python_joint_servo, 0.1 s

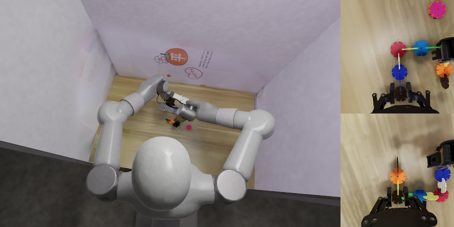R joints 83 28 -117 -95 82 45 -1, 379 -36 43, 9 24 -97, 94 -35 0, 22. L joints -77 2 114 -40 -35 7 -60, 486 -15 43, -10 -30 -95, -94 35 -1, 22. Camera 18 -10 1261, 32 1 -95, 3 -100 0
right.servo_j([1.451, 0.487, -2.041, -1.659, 1.436, 0.789, -0.024])
right.gripper.move(0.022)
left.servo_j([-1.342, 0.041, 1.984, -0.700, -0.606, 0.114, -1.042])
left.gripper.move(0.022)

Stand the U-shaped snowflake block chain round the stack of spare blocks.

right.servo_j([1.435, 0.473, -2.047, -1.636, 1.426, 0.776, -0.021])
left.servo_j([-1.325, 0.023, 1.989, -0.670, -0.601, 0.103, -1.040])
